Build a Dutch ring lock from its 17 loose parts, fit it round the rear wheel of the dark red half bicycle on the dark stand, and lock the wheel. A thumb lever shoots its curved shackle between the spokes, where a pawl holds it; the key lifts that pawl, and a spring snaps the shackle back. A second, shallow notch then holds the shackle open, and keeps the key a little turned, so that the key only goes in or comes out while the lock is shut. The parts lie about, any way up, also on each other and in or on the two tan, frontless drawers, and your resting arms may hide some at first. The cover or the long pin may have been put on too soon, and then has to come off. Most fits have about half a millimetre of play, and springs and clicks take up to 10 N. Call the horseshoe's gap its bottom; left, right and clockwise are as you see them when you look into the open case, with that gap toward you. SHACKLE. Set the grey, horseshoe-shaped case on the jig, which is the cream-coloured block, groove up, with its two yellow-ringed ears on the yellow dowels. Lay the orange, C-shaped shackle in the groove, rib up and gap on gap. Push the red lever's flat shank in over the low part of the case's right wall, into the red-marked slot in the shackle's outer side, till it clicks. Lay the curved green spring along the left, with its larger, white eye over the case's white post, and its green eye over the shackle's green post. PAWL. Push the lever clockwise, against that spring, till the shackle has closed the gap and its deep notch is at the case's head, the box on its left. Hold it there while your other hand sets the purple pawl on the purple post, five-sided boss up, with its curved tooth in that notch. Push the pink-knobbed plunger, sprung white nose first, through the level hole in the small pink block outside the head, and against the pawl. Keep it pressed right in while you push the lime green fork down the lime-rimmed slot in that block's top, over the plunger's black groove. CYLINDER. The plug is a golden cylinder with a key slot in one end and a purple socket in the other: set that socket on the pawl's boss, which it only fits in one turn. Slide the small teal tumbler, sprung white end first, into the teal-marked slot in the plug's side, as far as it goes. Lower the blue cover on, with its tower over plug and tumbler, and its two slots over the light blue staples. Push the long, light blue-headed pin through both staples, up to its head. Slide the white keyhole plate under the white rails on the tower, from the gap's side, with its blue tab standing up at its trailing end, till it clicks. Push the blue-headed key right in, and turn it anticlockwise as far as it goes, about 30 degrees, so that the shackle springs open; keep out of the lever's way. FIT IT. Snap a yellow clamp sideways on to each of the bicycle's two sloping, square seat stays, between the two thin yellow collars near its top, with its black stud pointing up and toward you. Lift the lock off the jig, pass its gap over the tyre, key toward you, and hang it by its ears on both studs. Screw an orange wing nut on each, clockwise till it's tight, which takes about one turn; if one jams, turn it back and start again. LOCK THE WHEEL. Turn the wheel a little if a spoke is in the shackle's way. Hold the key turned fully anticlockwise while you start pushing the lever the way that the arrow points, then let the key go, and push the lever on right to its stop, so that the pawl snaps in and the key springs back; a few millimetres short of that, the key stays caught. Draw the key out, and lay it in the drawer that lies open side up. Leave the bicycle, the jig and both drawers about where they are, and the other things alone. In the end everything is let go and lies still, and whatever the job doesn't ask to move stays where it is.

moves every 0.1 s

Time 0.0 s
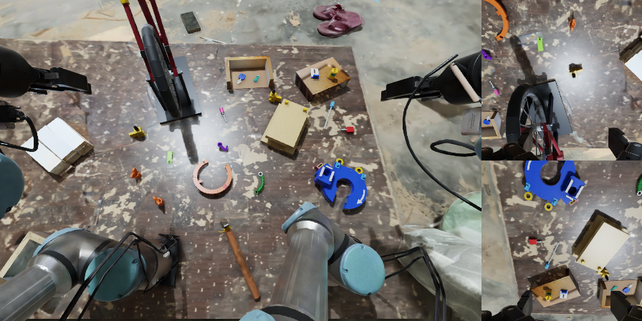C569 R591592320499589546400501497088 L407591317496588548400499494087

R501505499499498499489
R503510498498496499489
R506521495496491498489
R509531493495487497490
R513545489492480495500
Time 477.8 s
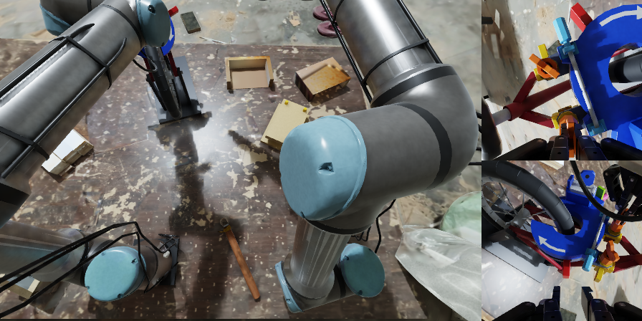C569 R462587404440573534443432546028 L410589407477567571482568429009

L500501500487540543491
L500501501486541544491
L500500501486542544491
L500500501486542545491
L500501501486542545491
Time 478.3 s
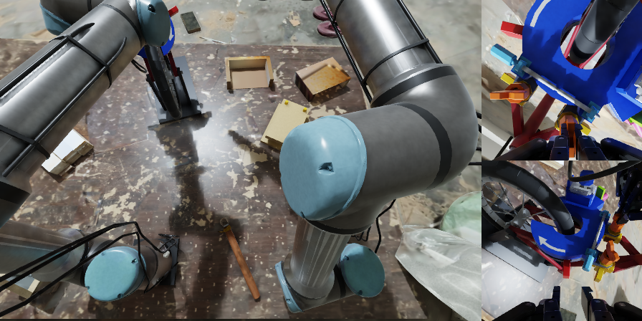C569 R462587404441573534443432546028 L410590407477567571428537441009

L500501500486542545491
L500501500486542545491
L500501500486542545491
L500501501486542545491
L500500501486542545491
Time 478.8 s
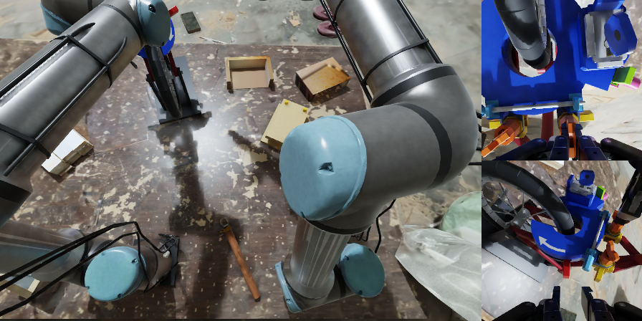C569 R462587404441573534443432546028 L410590407477567571403490478009

L500501501486542545491
L501501501486542545491
L501501500486542545491
L501501500486542545491
L501501500486543545491
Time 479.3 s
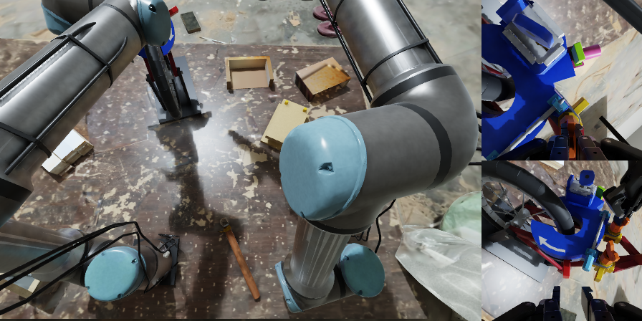C569 R462587404441573534443432546028 L410590407477567571419447524009

L500501500486543546491
L501501500486543546491
L501501500486542545491
L500501500486542545491
L500501500486542545491
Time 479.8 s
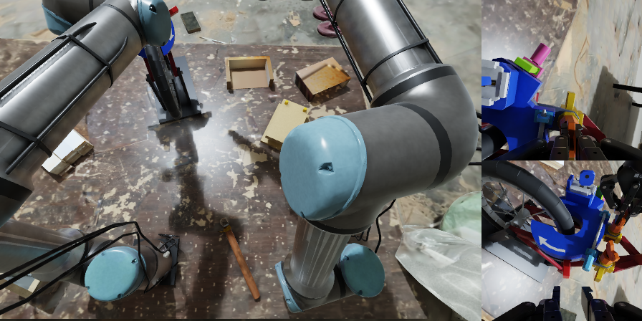C569 R462587404441573534443432546028 L410590408477567571470426560009

L500501500486542545491
L500502500486542545491
L500501500486542545491
L500501500486542545491
L500501500486542546491
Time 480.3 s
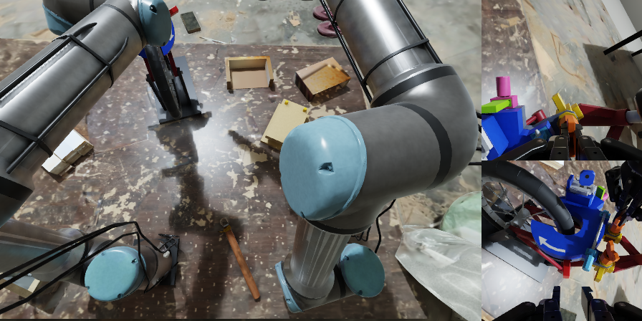C569 R462587404441573534443432546028 L410590408477567571533437570009

L500502500486542546491
L500501500486542546491
L500501500486542545491
L500501500486542545491
L500501500486542545491
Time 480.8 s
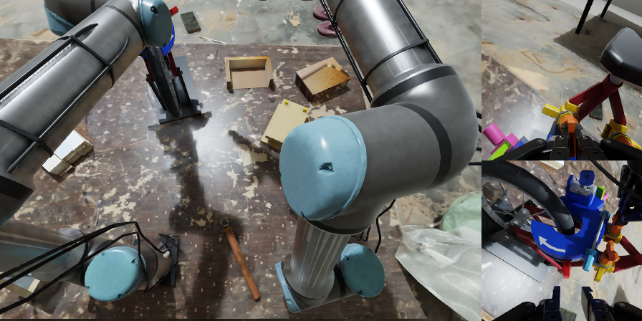C569 R462587404441573534443432546028 L410590408477567571582475551009

L500501500487540543491
L500501500487538541491
L500501500489533535491
L500501499490529531491
L500501499492525526491
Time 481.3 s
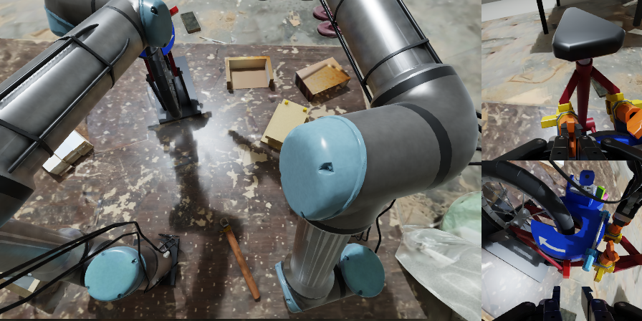C569 R462587404441573534443432546028 L410591408477567571597517516009

L500501499493522523491
L500501499493520521491
L500501499493519520491
L500501499494519520491
L500500499494519520491
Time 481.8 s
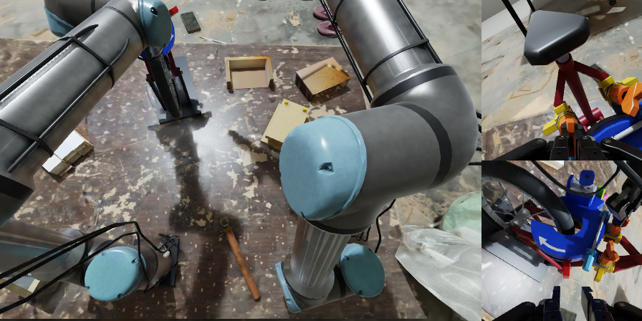C569 R462587404441573534443432546028 L410591408477567571592538494009

L500500500494519520491
L500500500494518520491
L500500499494518520491
L500500499494518520491
L500500499494518520491
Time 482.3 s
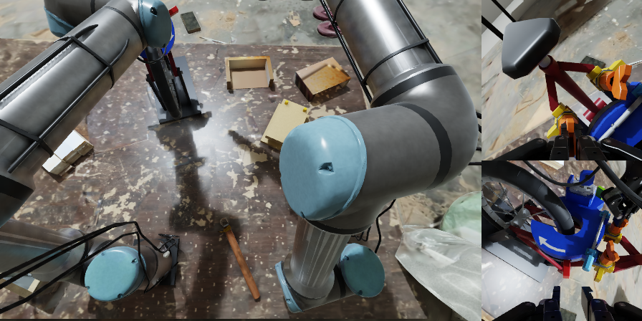C569 R462587404441573534443432546028 L410591408477567571579555474009

L500500499494518520491
L500500499493519520491
L500500499493519520491
L500500499493519520490
L500500499493519520490
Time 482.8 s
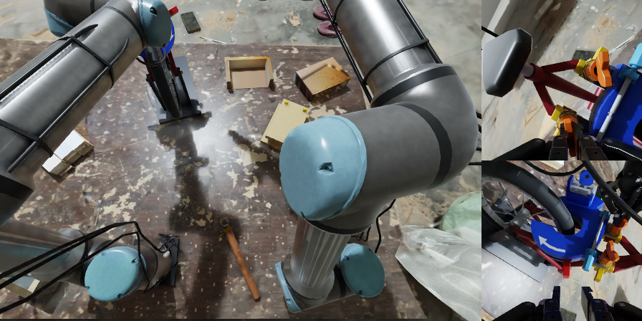C569 R462587404441573534443432546028 L410591408477567571560567456012

L500500500494516517490
L500500500495514515487
L500500500497510510486
L500500500498506507485
L500500500499503504484
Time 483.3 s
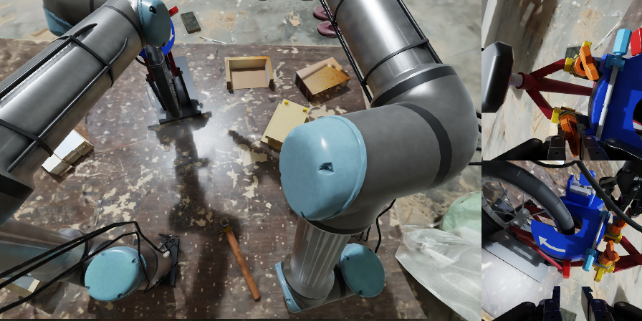C569 R462587404441573534443432546028 L410591408477567571544572446016

L500500500500502502484
hold
hold
L500500499500500500514
L501500499500500500512
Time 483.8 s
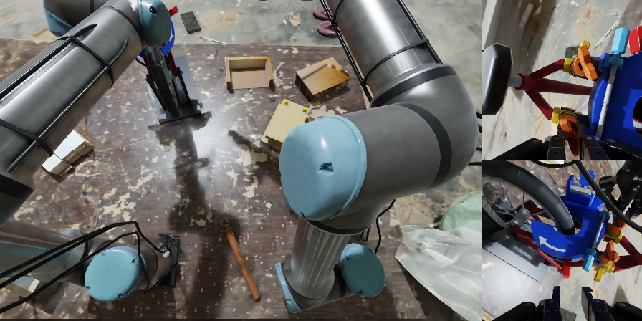C569 R462587404441573534443432546028 L410591408477567571542572445016

L501500499500500500512
L501500499500500500512
L500500499500500500505
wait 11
R496506503 L502496496
R491512506 L503492492
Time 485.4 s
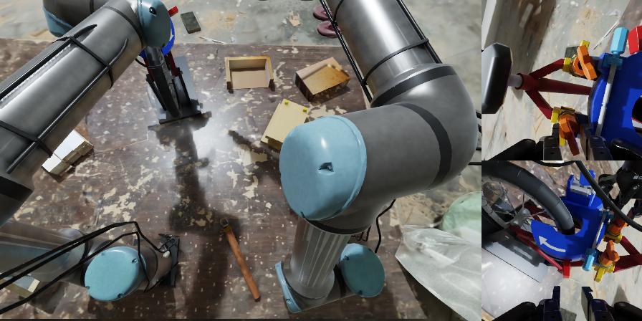C569 R462588404440573534443432546028 L410590408477567571542572446027

R482523511 L506483482
R475532515 L507477474
R474532516 L507474470501501499522
R476530514 L507474467502502498522
R483521510 L503479469504505495522
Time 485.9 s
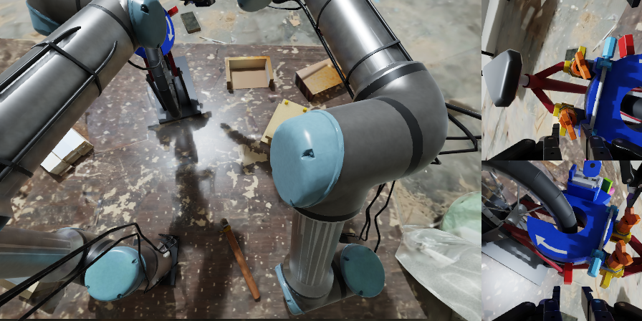C569 R456596408440573534443432546028 L412584401478566572542573446034

R489513507 L500484471505508493522
R494507504 L496489472509513488509
R497503502 L490493472512517485500
R498501501 L486496468516523480500
L482497463519528476500
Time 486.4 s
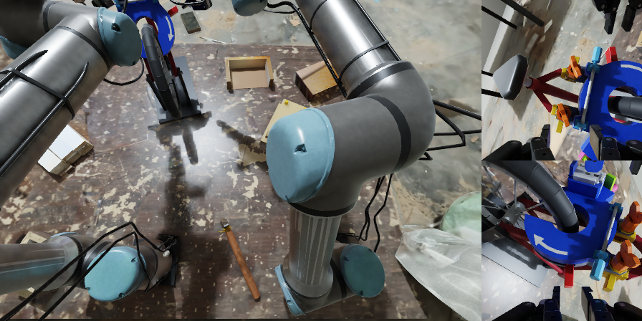C569 R454599409440573534443432546028 L410581392497560580544572447049

L481497461521529475500
L481496459522530475500
L483496462520527478500
L485499466517523481500
L486506471514520484500
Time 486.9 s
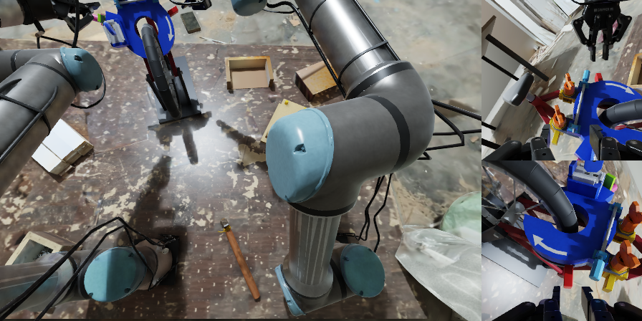C569 R453598409441573534443432546028 L405580382534539586547572449049

L488513475512517486500
L488528477511516486500
L489541478511516486500
L490548480510514487500
L491552481509513489500
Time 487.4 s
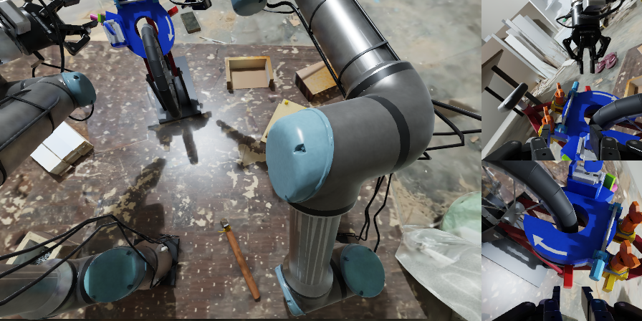C569 R453598409441573534443432546028 L402588375553522582549571450049

L492545484507510491500
L494537487505508493500
L496526491503505496500
L497516495502503497500
L498510497
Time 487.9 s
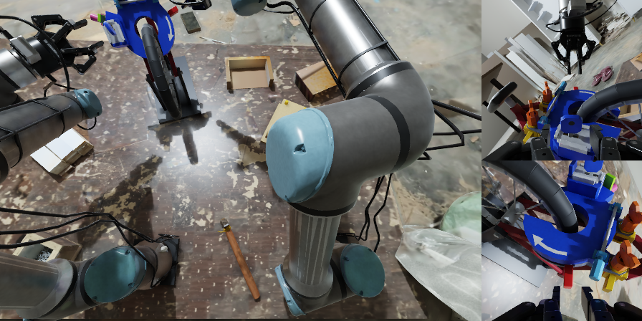C569 R453598409441573534443432546028 L401598372560513579550571450049

L499505499
L499503499
L499502500
hold
hold
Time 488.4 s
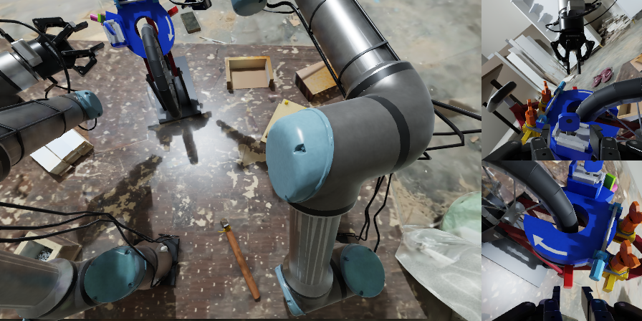C569 R453599409441573534443432546028 L401599371561512579550571450049

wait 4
R498502501 L504501505
R496505502 L507501509
R495507503 L510502512
R493509504 L512502514
R494509504 L510501512
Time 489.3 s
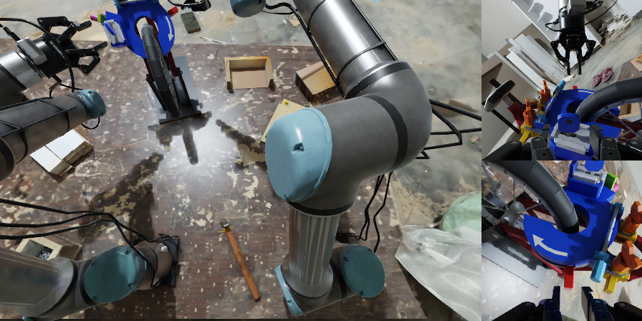C569 R453600410440573534443432546028 L402600374560513579550570450049

R493508504 L510501512
R494508504 L509501512
R493508504 L509501511
R494508504 L509501511
R494508503 L508501510
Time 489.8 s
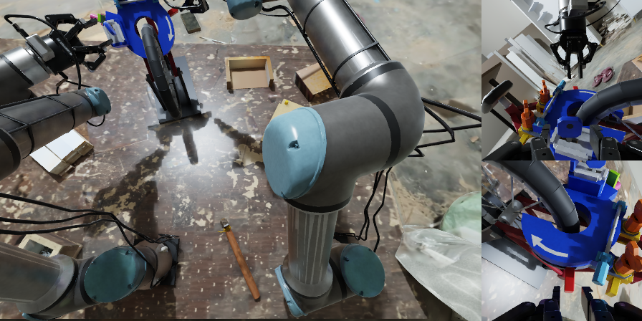C569 R451602411440573534443432546028 L405600377560513579550570450049

R494507503 L508501509
R495506503 L506500507
R495506503 L506500506
R495506503 L505500506
R495506503 L505500506
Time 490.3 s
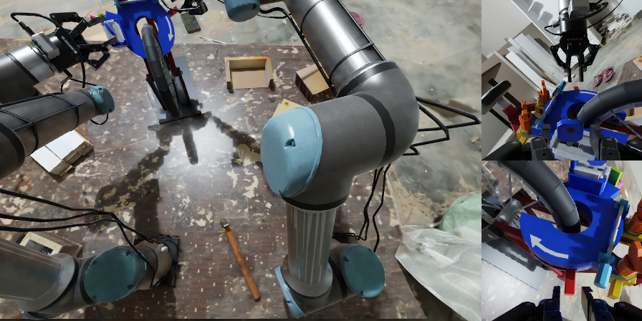C569 R450603411440573534443432546028 L406600379560513579550570450049

R495506503 L505500506
R496506503 L505500505
R496505503 L504500505
R496505503 L504500504
R497504503 L503500503500500500460
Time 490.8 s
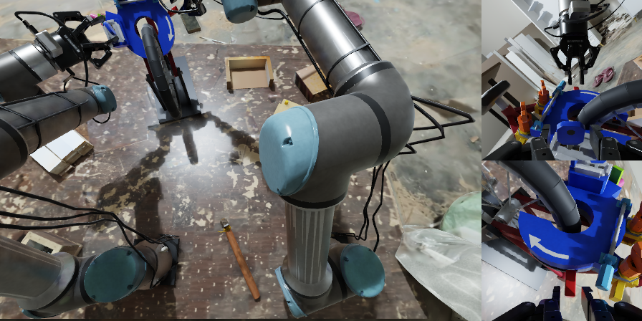C569 R449604412440573534443432546028 L407601381560513579550570450049

R497504502 L502499502500500500460
R497504502 L501499501500501500460
R497505502
R496505502 L501499501500501500464
R496505503 L501500500500500500468
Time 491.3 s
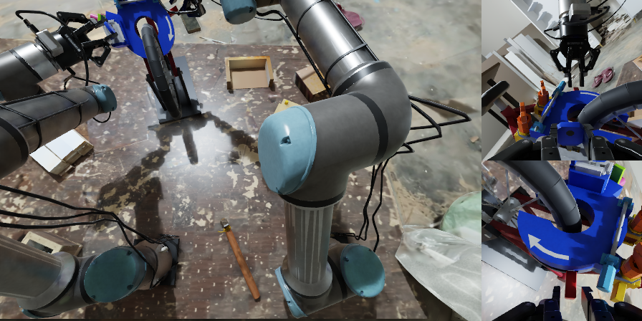C569 R448605412440573534443432546028 L408601381561513578550570449032

R496505503 L500500500500500500468
R496504503 L500500500500500500468
R497504502
R497504502
R498503502
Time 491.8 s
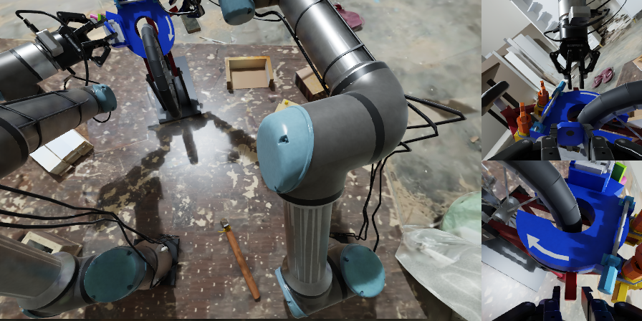C569 R447606413440573534443432546028 L408601381561513578550570449032

R498503502
R498502501
R499502501
R499502501
hold
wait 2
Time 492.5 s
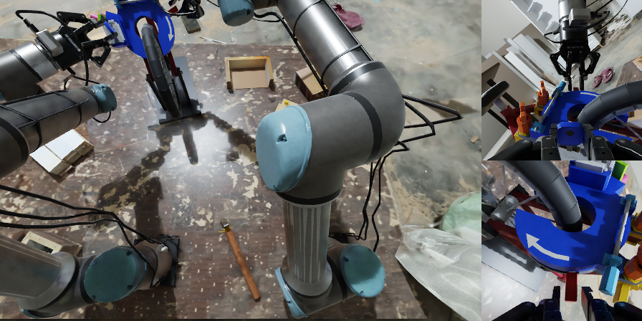C569 R447607413441573534443432546028 L408601381561513578550570449032

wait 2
L500500500501496497490
L500499500503493493490
L500499500504489489490
L500500500504487486490
L500500500505486485490
L499500500505486484490
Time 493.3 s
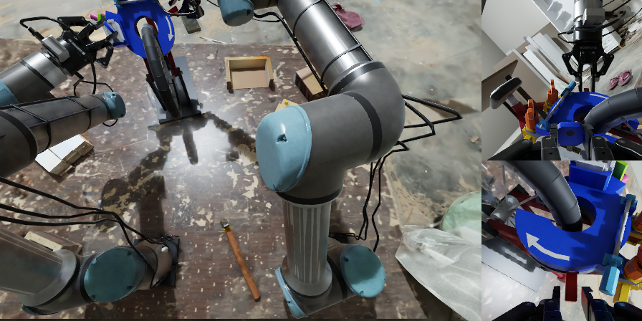C569 R447607413441573534443432546028 L408600381553504585562566458032

L499500500504489488490
L499500500502493492490
L500500500501496495490
L500500500500498497490
hold
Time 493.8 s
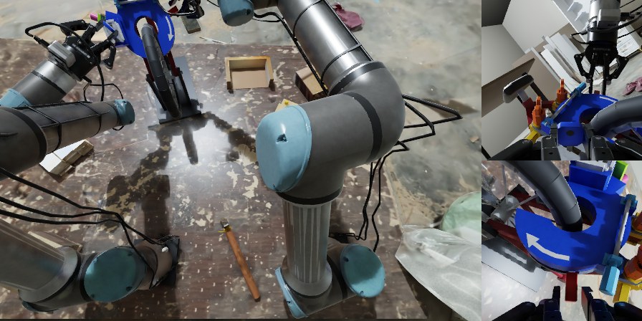C569 R447607413441573534443432546028 L407600381547497588571562465032

hold
hold
hold
hold
R502502498499503503500
R503505496498505506500
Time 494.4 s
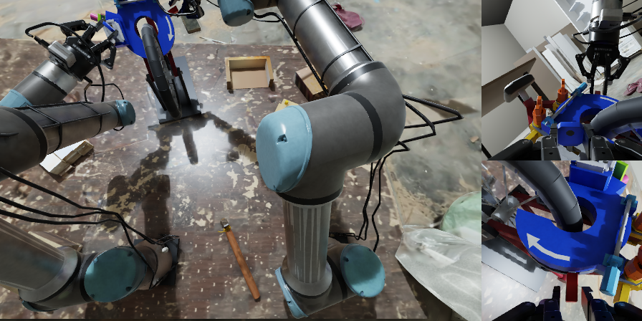C569 R447607413440573534443432546028 L407600381546497589571561465032

R504506495498507508500
R505507495497508509500
R505507494497508509500
R505507494497508508500
R505507495498507507500
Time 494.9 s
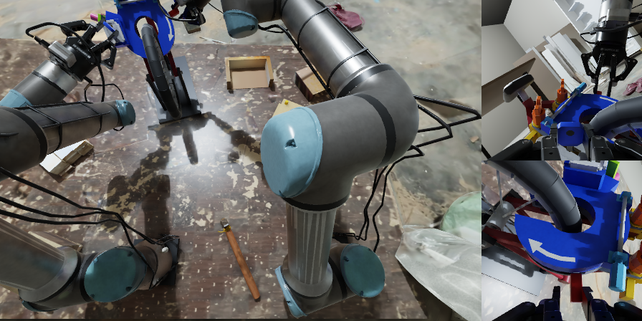C569 R448609411437568537453429552028 L408600381546497589571561465032

R504507495498507507500
R503506496498506506500
R503506496498506506500
R503505496498505505500
R502505496498505505500
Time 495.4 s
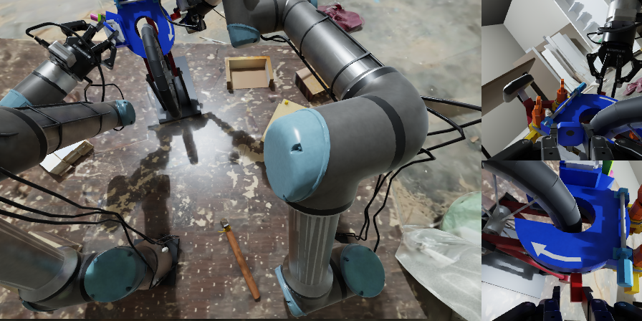C569 R449611410435565539461427556028 L408600381546497589571561465032

R502505497499504504500
R502504498499503504500
R502503498499503503500
R501503498499503503500
R501503498499503503500
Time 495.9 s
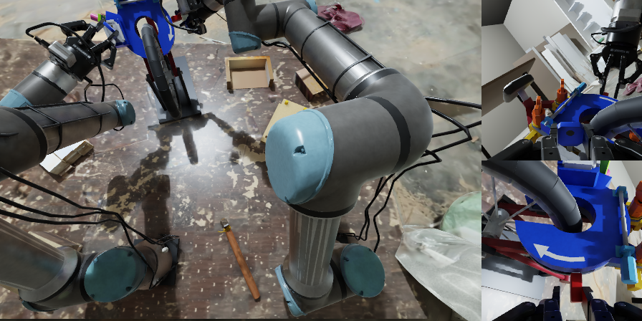C569 R450612409434563541465426558028 L408600381546497589571561465032

R501503498499503503500
R501503498499503503500
R501503498499503503500
R501503498499503503500
R501503498499503503500
